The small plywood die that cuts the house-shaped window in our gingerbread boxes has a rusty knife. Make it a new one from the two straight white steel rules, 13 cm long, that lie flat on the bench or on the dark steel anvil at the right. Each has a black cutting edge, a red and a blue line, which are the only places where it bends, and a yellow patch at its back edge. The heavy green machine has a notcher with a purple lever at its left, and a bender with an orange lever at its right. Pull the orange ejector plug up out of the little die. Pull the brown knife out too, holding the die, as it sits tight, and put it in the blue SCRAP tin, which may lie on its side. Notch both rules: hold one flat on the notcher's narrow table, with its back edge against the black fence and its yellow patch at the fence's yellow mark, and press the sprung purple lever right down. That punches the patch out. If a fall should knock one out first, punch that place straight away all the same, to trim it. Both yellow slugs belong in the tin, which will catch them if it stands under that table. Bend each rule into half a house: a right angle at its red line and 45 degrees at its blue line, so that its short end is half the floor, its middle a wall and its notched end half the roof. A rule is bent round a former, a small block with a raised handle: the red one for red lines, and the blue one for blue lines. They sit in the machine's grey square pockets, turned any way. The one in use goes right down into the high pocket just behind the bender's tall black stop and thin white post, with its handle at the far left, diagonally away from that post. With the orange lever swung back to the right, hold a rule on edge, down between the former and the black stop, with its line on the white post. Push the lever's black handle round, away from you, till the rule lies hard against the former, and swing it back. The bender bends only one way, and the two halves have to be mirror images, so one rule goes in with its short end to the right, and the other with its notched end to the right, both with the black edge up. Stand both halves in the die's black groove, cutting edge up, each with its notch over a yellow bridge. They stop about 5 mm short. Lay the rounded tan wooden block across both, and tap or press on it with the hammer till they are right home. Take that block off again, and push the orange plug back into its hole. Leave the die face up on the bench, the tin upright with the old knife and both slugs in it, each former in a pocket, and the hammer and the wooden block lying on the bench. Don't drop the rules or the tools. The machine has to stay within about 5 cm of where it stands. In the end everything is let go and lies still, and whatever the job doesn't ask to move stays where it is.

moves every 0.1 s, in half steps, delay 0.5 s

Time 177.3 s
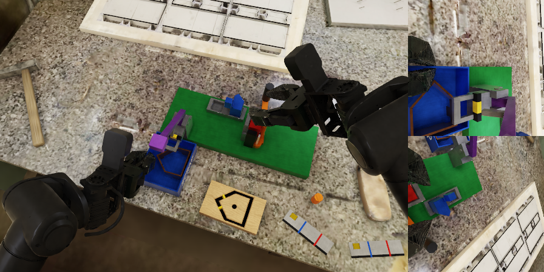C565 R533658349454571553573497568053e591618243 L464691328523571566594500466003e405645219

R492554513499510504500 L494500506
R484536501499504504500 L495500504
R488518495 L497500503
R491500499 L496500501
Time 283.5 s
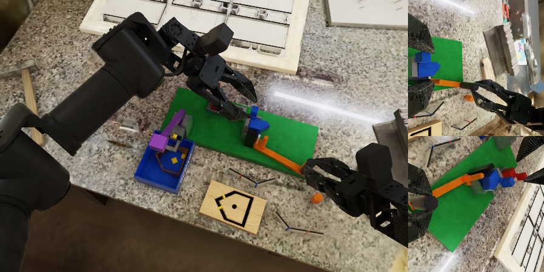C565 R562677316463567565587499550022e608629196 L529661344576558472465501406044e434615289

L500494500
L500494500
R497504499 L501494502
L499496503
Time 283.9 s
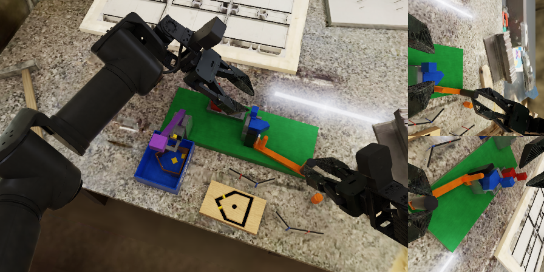C565 R562677316463567565587499550022e608629196 L528662347578556473468499405044e437615289

L499496503
L501496502
L501496502
R497504499 L501496502
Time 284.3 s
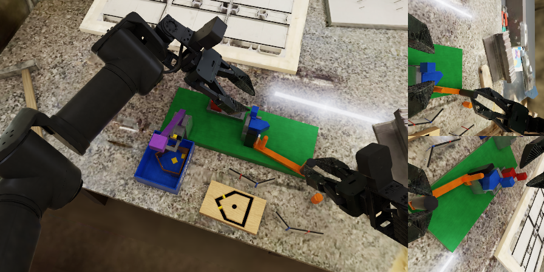C565 R562677316463567565587499550022e608629196 L529662347578556473468499405044e438615289

L511514496502500499485
R497504499 L523532493502500499485
L518544490500502500488
L506542494500500500495
L500524500
R497504499 L499508498
L502498499500500500470
L500498500500502500471
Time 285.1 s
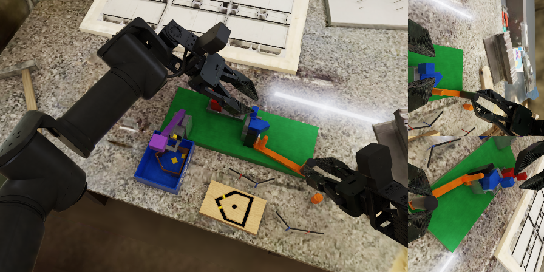C565 R562677316463567565587499550022e608629196 L531665347579556473467500405032e440616289

L499498503500500500479
R497504499 L499498503501500502483
L500498500501500502482
L498498501500500500482
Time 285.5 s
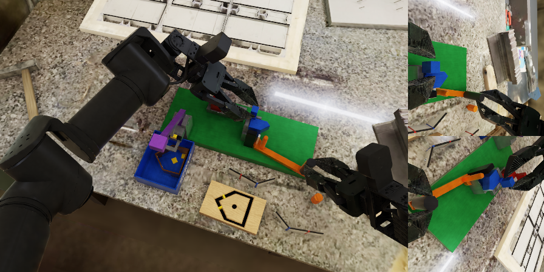C565 R562677316463567565587499550022e608629196 L532670346579556473468500405025e442617288

hold
hold
hold
hold
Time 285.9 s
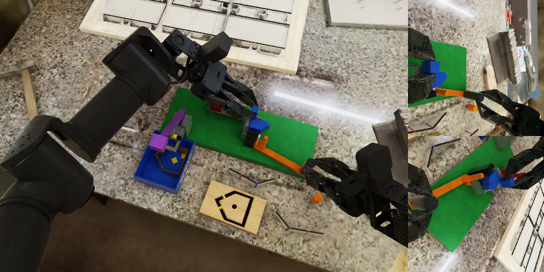C565 R562677316463567565587499550022e608629196 L532670346578556473468500405018e442617288

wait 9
L501484502
L501470502
L501454502
L501446502
L501432504
L502418506
L500434513504494499490
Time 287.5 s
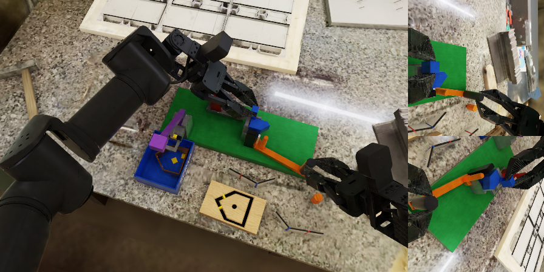C565 R562677316463567565587499550022e608629196 L532669346578556473468499405018e441617288

L499456515504486499490
L492478520501470497490
L489486525501456497490
L481492527502450499490
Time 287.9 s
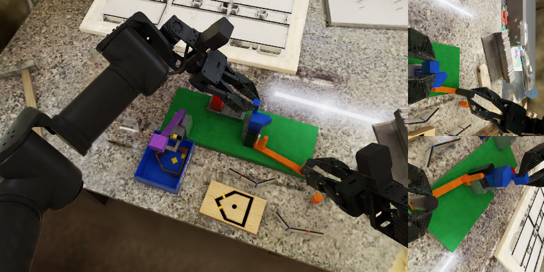C565 R562677316463567565587499550022e608629196 L531657346578556473468498405018e436615289

L481492525501450497490e465544463
L478494524501450497490e481550460
L478494524501448497490
L481490519501450496490
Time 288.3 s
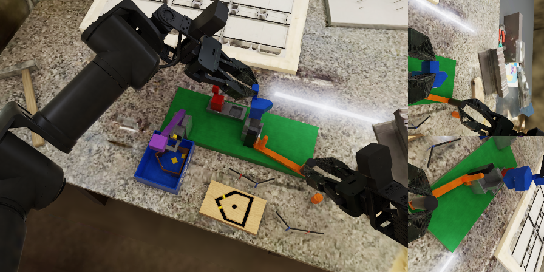C565 R562677316463567565587499550022e608629196 L529652351582556487485500401018e430615288

L479488519501450496490
L478492516501450496490
L482494510501450496490
L493500498501448496490
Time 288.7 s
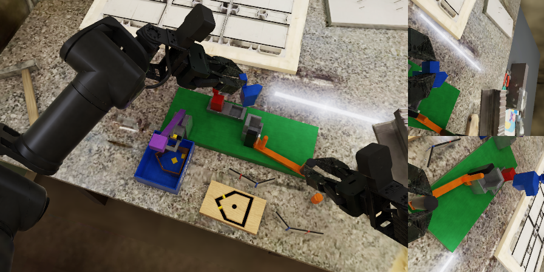C565 R562677316463567565587499550022e608629196 L522652359579557520524500403018e422623281

L499504490501448496490
L513510475501450496490
L517516469501448496490
L525518467500456494490
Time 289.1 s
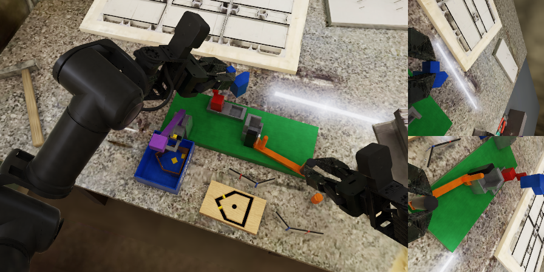C565 R562677316463567565587499550022e608629196 L515653364566557549559501419018e427634273

L524518471500464494490e527516462
L510534486501480497490
L508554487
L505564490
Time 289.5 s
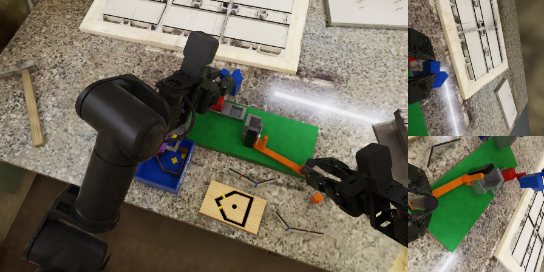C565 R562677316463567565587499550022e608629196 L512656364541557571586502449018e445645261

L506562494e456506495
L505536496e468500504
L502512499
L506492500
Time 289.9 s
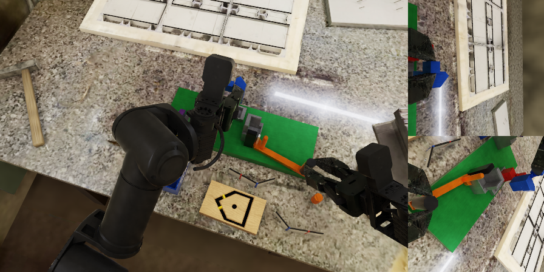C565 R562677316463567565587499550022e608629196 L515663359527556579595499468018e451650252

L506490500
L506490500
L506490500
L506490500
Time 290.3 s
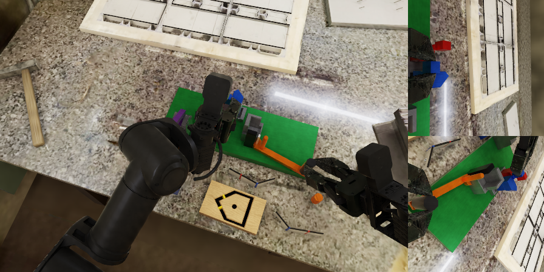C565 R562677316463567565587499550022e608629196 L515672358527556578595500467018e445651250

L506490500
L506490500
L504494501
L504496501
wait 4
